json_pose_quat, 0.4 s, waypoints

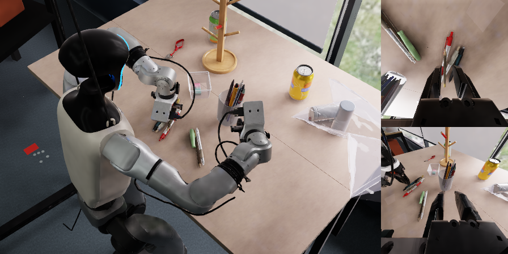R 349 -148 169, 45 80 -41, 87 -49 -2, 20. L 237 68 61, 1 3 -100, -65 76 2, 20. Camera -222 -687 1069, 37 52 -77, 81 -58 0
{"right": {"position": [0.349, -0.148, 0.169], "rotation": [0.280, -0.727, -0.418, -0.468], "gripper": 0.020}, "left": {"position": [0.237, 0.068, 0.061], "rotation": [0.012, -0.345, 0.939, 0.013], "gripper": 0.020}}

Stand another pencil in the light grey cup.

{"right": {"position": [0.342, -0.138, 0.165], "rotation": [0.274, -0.696, -0.481, -0.457]}, "left": {"position": [0.249, 0.080, 0.036], "rotation": [0.069, -0.340, 0.937, 0.033]}}
